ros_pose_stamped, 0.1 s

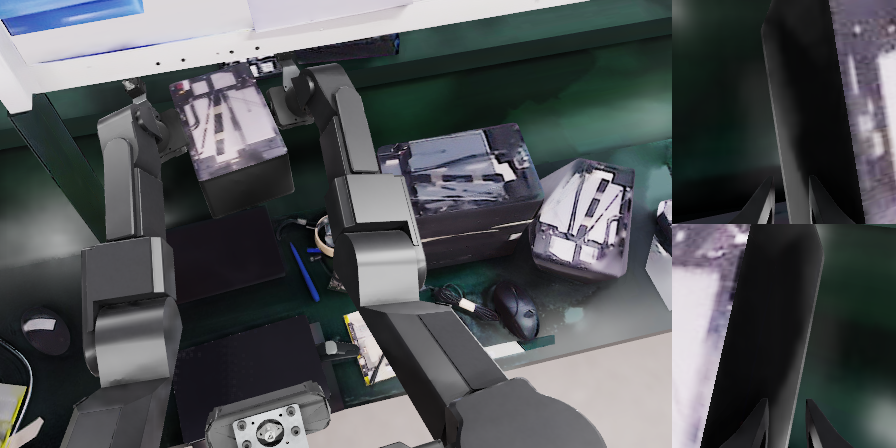R 810 -117 163, 41 40 -82, 26 -91 -31, 19. L 796 68 163, 40 -32 -86, -3 -94 34, 18. Base. Camera 104 -24 992, 48 -14 -87, -28 -96 0
right_pose: {position: {x: 0.8095, y: -0.1171, z: 0.1629}, orientation: {x: -0.949, y: -0.091, z: -0.236, w: 0.186}}
right_gripper: {position: 0.0191}
left_pose: {position: {x: 0.7959, y: 0.0683, z: 0.1628}, orientation: {x: 0.963, y: 0.023, z: 0.205, w: 0.171}}
left_gripper: {position: 0.0177}
base: {forward: 0.0000, left: 0.0000, turn_left: 0.000}

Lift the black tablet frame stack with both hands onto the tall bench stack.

right_pose: {position: {x: 0.8095, y: -0.1170, z: 0.1629}, orientation: {x: -0.949, y: -0.091, z: -0.236, w: 0.187}}
right_gripper: {position: 0.0243}
left_pose: {position: {x: 0.7959, y: 0.0683, z: 0.1628}, orientation: {x: 0.963, y: 0.022, z: 0.205, w: 0.172}}
left_gripper: {position: 0.0245}
base: {forward: -0.0104, left: 0.0002, turn_left: 0.000}
